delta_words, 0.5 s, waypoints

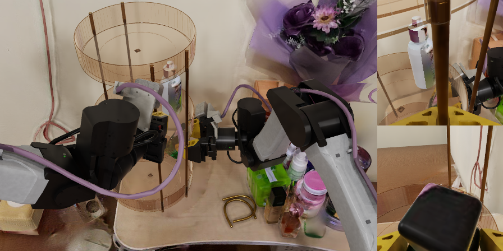R -18 684 660, -99 9 8, 8 2 100, 51. L -59 475 515, 35 24 91, 93 1 -36, 5. Camera 806, 0 69 72, 100 0 0

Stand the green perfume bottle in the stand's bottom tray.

R left 14 down 26 away 20 tipnear 2 cw 3 tipright 11 close 6 L down 8 near 1 tipnear 1 tipleft 1 close 5
